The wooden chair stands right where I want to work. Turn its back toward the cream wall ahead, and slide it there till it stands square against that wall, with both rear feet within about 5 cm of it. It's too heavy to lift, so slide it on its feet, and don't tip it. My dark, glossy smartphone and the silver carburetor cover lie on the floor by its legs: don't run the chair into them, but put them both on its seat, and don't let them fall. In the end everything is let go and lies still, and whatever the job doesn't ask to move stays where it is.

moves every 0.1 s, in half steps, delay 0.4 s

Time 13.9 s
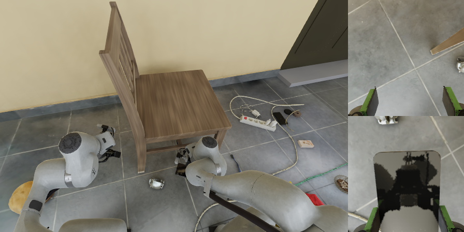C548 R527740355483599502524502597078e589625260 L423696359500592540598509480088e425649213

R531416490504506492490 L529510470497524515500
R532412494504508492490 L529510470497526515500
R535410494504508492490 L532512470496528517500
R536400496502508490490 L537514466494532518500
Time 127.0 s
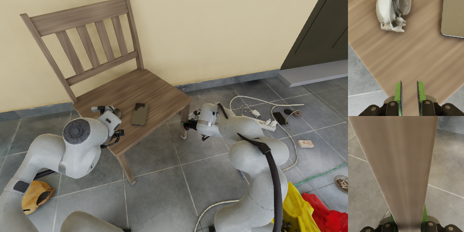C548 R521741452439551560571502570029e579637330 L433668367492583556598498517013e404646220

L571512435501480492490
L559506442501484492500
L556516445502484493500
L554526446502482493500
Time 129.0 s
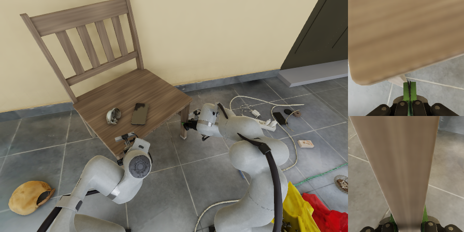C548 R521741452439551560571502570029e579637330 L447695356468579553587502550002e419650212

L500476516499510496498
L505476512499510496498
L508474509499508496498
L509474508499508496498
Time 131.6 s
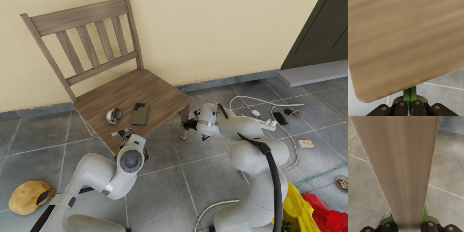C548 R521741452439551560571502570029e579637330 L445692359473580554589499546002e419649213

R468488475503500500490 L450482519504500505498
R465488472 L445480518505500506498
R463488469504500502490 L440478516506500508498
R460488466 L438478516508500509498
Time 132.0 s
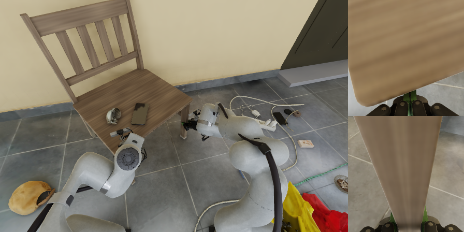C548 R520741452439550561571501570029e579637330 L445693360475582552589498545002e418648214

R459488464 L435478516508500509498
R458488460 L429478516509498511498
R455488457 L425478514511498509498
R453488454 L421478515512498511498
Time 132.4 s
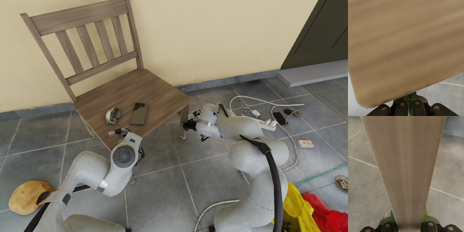C548 R520741452440549563572500569029e579637330 L443693360477583551589498545002e417648214

R452488449 L417478513512498511498
R450488448 L414478513513498512498
R449488446 L413480511514498514498
R449488443498494501490 L411480513514498514498
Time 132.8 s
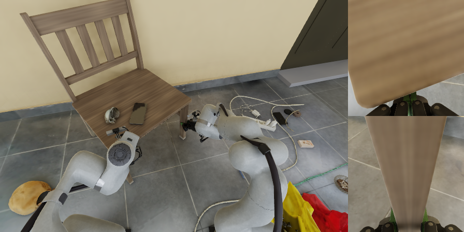C548 R518741451440548564573499568029e578637329 L441693360478584550590497544002e416648214

R500500500500500500490 L500500500500500500498
R500500500 L500500500
hold
hold
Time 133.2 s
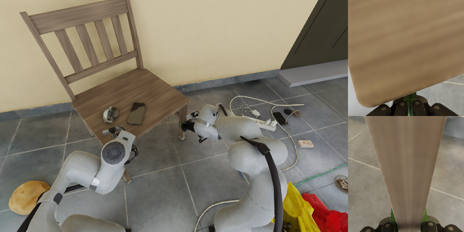C548 R517741450441548564573500568029e578637329 L437693360479585549590497543002e416649214

R499498498 L491496505503498503498
R495496497 L482490510505494506498
R491496492 L469486516508492506498
R487494490 L456482519511488509498
R483492486 L450482521512486511498
R477490483 L443480522514482514498
R472490476498498501490 L439480523519482516498
R467488473 L433480523520480517498
R464488470 L430478523521480519498
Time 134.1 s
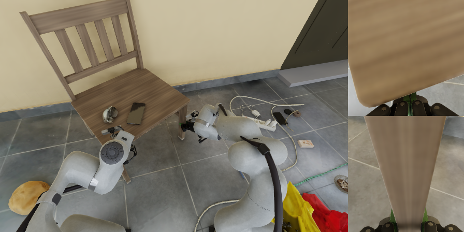C548 R517741450441549564573499568029e578637329 L437693360479584549590497544002e416649214

R460488468e475484477 L424476522524482519498
R457488465e471484475 L422476522525482520498
R455488462 L420474521525482520498
R455488459 L419472519527484519498
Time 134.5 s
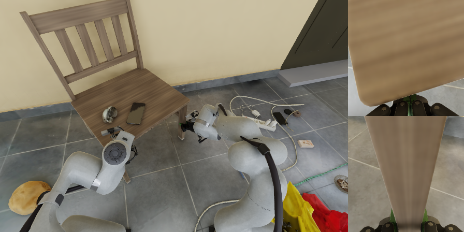C548 R516741450441549564573499568029e577637329 L435693361475583549588498548002e419649213

R454488458 L421470515527484519498
R454488455 L419470513526486518498
R453488454500494503490 L418470509523488517498
R451488452500494503490 L417470507520490517498e525534474
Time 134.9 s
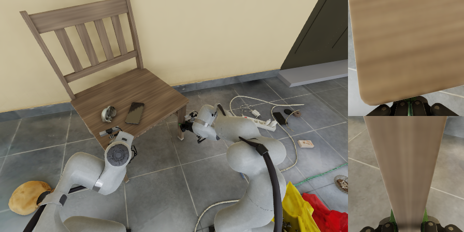C548 R515741449441549564574500568029e576636329 L431694362469581551585499553002e422649213

R453488451500494500490 L416470506519492516498e520532475
R452488449500494500490 L416472506516492513498
R452488449500494500490 L416472506515492511498
R452488449501494502490 L415470504516494513498
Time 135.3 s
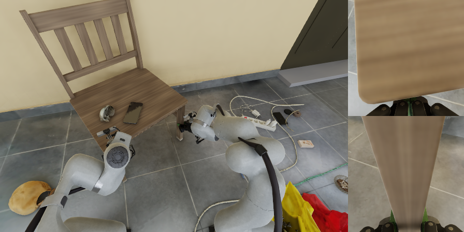C548 R512741448441549564574500568029e575636328 L427694363466578553583499555002e424650212

R450488448501494502490e467478465 L415470504516494513498
R452488446501492502490e466478463 L412470504514496514498
R449490443501492502490 L410470503513496515498
R448490442501490502490 L408470502513496515498
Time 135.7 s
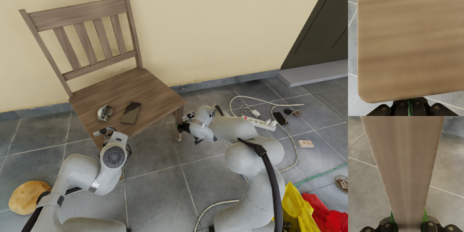C548 R510741447441549564574500568029e574636328 L423694364465578553583499556002e424650212

R448490442500490503490 L408470502513496515498
R448490442501490502490 L408468502513498515498e523526481
R448490442501490502490 L408468502513498515498e521524482
R449490443501492502490 L408468502513498515498
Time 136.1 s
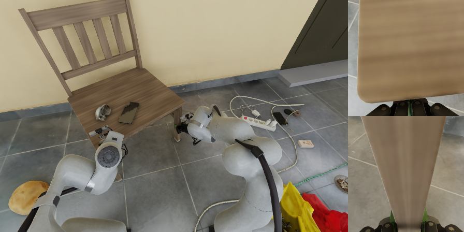C548 R507741445442550564574500567030e571635327 L418694365466578553582498557002e424650212

R451490442501492502490 L410468503513498515498
R452490444503492500490e472480461 L412468504511498517498
R452490444503490500490e469480461 L412468504511498517498
R451490442503490500490 L409468504511496517498
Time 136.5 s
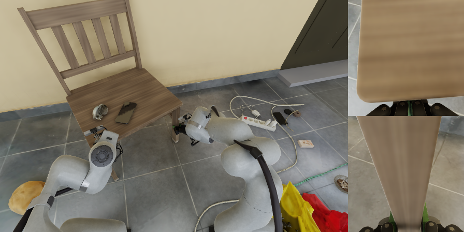C548 R503740443441549564574501568031e570635326 L413694365466577553582497557002e424650212

R449490441503490500490 L407468505511496517498
R449490441501490502490 L406468507510496515498e524504498
R451490442501490502490 L408468510510496515498e521500500
R452492444503490500490 L410470511510498515498
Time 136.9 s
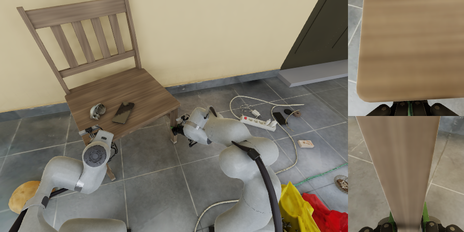C548 R500740441441550564573500568032e567635325 L407694366466577554582497557002e424650212

R453492445503492500490 L411470513507498515498
R453492445503492500490 L411470513507498515498
R452492444503490500490e475484464 L409468514507496515498
R451492445503490500490e470484462 L406468517507496515498
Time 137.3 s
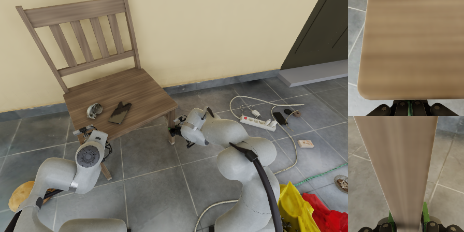C548 R496740439440550563573501569034e565634324 L401694367465576555582497557002e424650212

R449492443503490500490 L405468518506496516498
R446492443503490500490 L403468519504496515498
R446492443501490502490 L402468520504496515498
R448492445501492502490 L403468522504496515498
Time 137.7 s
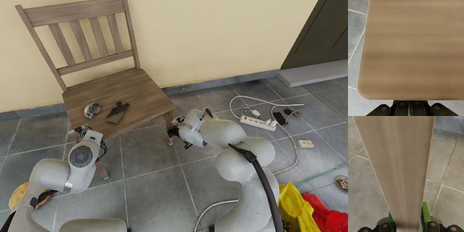C548 R493740437440550563572501569035e564634323 L396694368466575556583496556002e424649213

R449492446503492500490 L404470523504496515498
R450494448503492500490 L409470525504498515498e503464537
R452494449504492499490e474488467 L410470527506498513498e500462540
R500500500500500500490 L500500500500500500498
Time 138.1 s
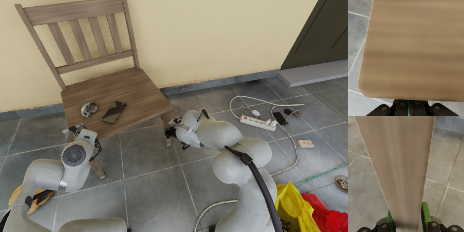C548 R488740434439549562572501570036e561634322 L388694369465575556582496557002e425647215

R500500500 L500500500
L515500496
L514496498
L514494498
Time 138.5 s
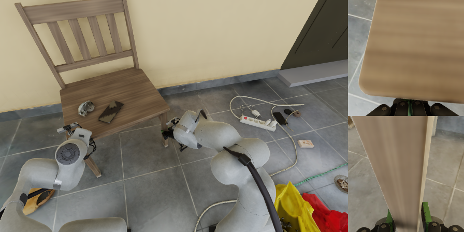C548 R484740433439549562572501570037e559634322 L383694370465575556582496557002e424644217

Re515500508 L514494498
Re515500508 L513492500
R503500500 L513492500
L513492500
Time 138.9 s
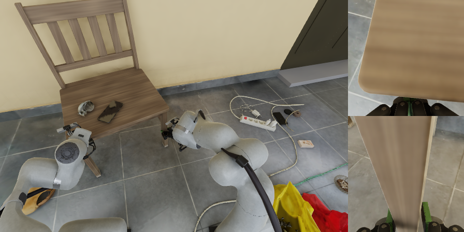C548 R484740433439549562572501569037e558634321 L383695370465576555582497557002e424644218

L512492498
L509494498
L505494496
L503496495
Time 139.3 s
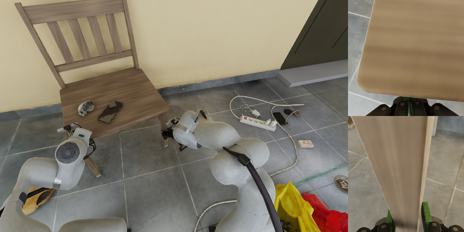C548 R484740433439549562572502570037e559634322 L384695370465576555582497557002e423644218

L502498496
L502500496
L502502496
L503504497
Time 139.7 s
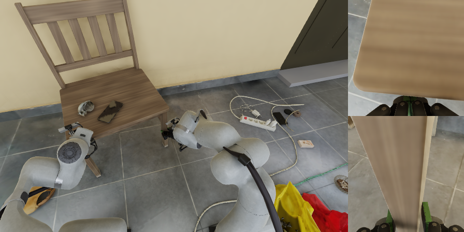C548 R484740433439549562572502570037e559634322 L385694370464575555582497557002e424644218

L502506499
L502506499
L502506499
hold
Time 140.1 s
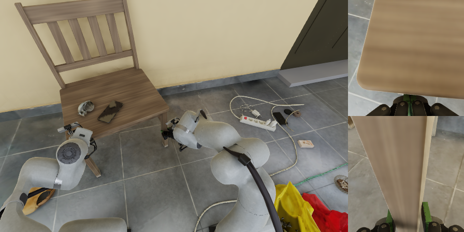C548 R484740433439549562572502570037e559634322 L384693370464575555582497557002e424645217

hold
hold
hold
hold
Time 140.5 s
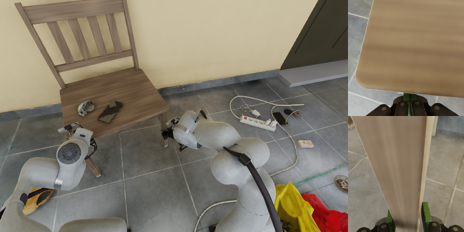C548 R484740433439549562572502570037e560634322 L385694370464575555582497557002e424645217

R502498499 L492496506
R497498497 L485494513501502502498
R493496495 L476492518
R489494493 L465490524
R484494490502502499490e480496483 L461490522501504504498
R480492488e475496480 L461492522500504506498
R473490484 L458496522496504508498
R468490480 L455494525498504510498
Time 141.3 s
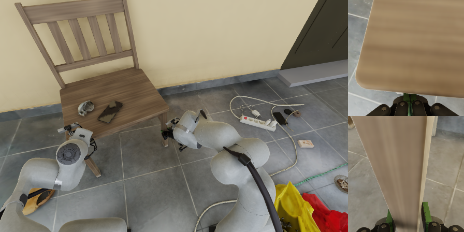C548 R484740433439549562572502570037e559634322 L384694370465575556582495557002e423645217

R463490479 L451492526498506510498
R459490477501502504490 L447490527498506513498e489466536
R454490474e468496475 L441488526498504513498
R450490472e463496471 L435488529498504513498
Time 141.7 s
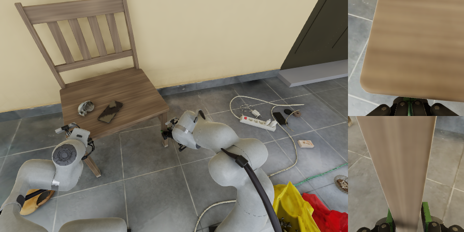C548 R484740433440550563573500569037e557634321 L383694370466575557582493557002e423645217

R447490469 L430488528498504513498
R443490467500498506490 L425488529496502514498
R442490465501498507490 L421488530496502514498
R439490465501498507490 L419488532496502517498
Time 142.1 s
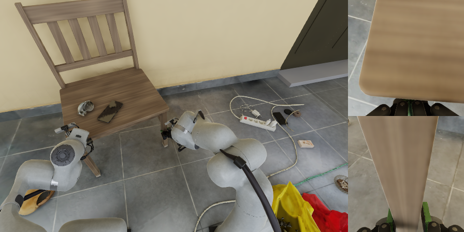C548 R484740433442550564574499567036e555634320 L382694371467574558583493555002e422645217

R439490465501498504490e464498470 L417488532496502517498
R438490464e460500468 L417488532496502517498
R436490462 L415488533495502515498
R435490461501496504490 L412488533495502515498
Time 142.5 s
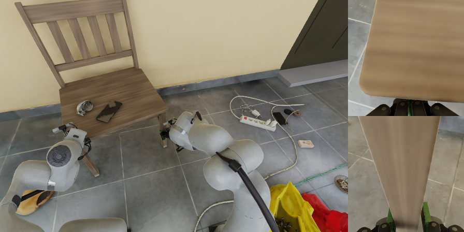C548 R482740432443550565575500566036e552634318 L379694372468574560584493554002e421644218

R434490462501496504490 L412488535495500515498
R434490462501496504490e466500469 L412488535496500514498
R500500500500500500490 L500500500500500500498
R500500500 L500500500
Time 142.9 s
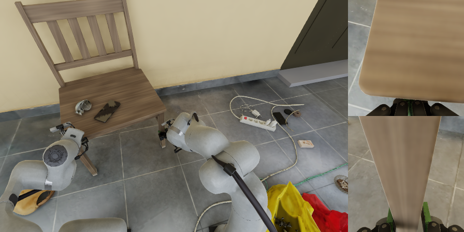C548 R479740431444550566576500565036e548635316 L375694373468573560584493553002e420643220

hold
hold
hold
Re512498508
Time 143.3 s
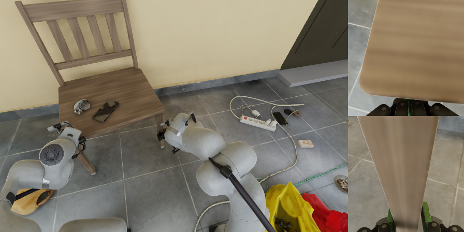C548 R478740431445550567577500564036e546635315 L373694374468573560585493553002e419641221

R500500500501500502540
R501500502501500502540e495500494
R500500500501500502540e489500491
R498506491498498501540
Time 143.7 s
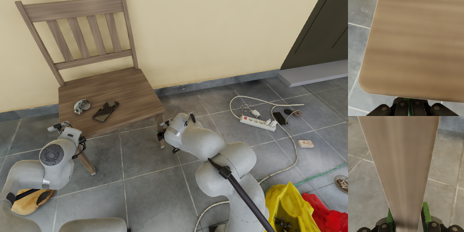C548 R478740431445550567577500564036e546635315 L374694374468573560585493553002e419641221

R490516479496498501531
R488520476494498500519
R492520478494498500507
R498516486
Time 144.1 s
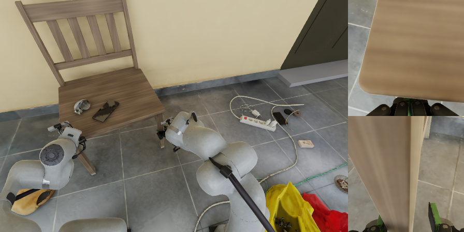C548 R480738434445549568577498563069e546635315 L374694374468573560585493553002e419641221

R504510492
R506502498
R504498502
R501496502
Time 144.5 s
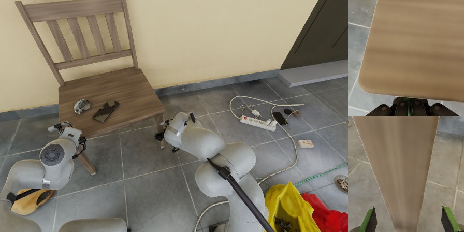C548 R477740431444550566577500564087e545635314 L374694374468573560585493553002e419641221

R499496498
R499496498
R510486487 L494498505
R521476472501498502500 L488496508
